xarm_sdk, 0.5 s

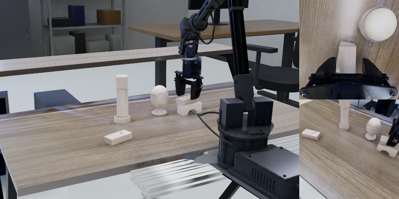R 347 -104 55, 1 0 -100, 98 21 1, 46. Camera -542 491 345, 85 -45 -28, -47 -88 0
arm.set_servo_cartesian([347.2, -104.0, 54.8, 179.4, 0.2, 102.1])
arm.set_gripper_position(748)

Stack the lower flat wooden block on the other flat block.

arm.set_servo_cartesian([345.3, -103.4, 47.6, 179.5, 0.1, 102.2])
arm.set_gripper_position(717)
